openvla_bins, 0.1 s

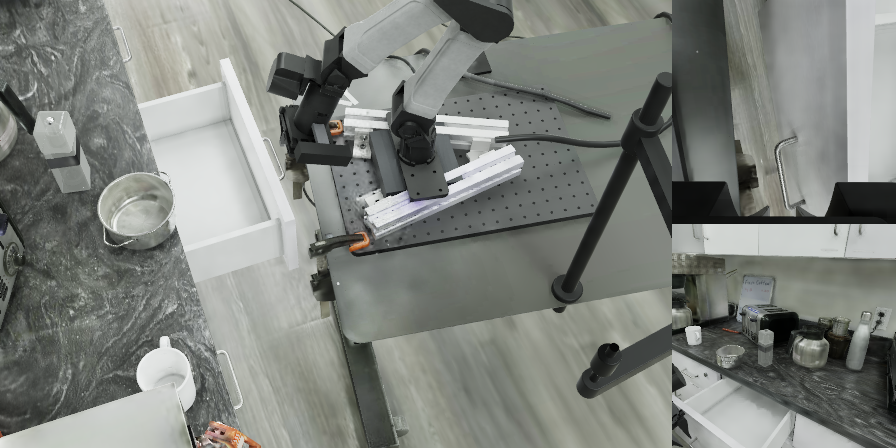R -86 -152 1523, -34 60 72, -91 -4 -40, 22. Camera 1334, 0 -54 -84

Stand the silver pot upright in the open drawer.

133 124 111 120 132 136 76
